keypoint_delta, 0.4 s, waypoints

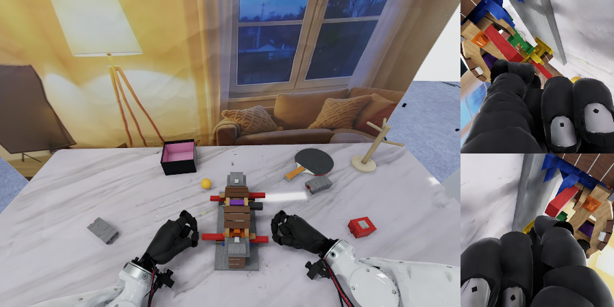R 109 549 249, -93 38 1, -14 -32 -94, 0, tips -44 -125 185, -36 -129 188, -50 -116 104, -25 -109 113, -14 -106 107. L -99 530 252, 93 16 33, -34 2 94, 0, tips -10 133 200, -4 126 193, -23 116 122, -2 109 119, 11 106 112. Camera 619, -1 69 72, 100 2 0

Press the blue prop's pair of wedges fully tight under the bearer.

R495500497501502496501502496t499500500i500500500m500500500l500500500 L501501497500500501500500501t499500500i500500500l500500500
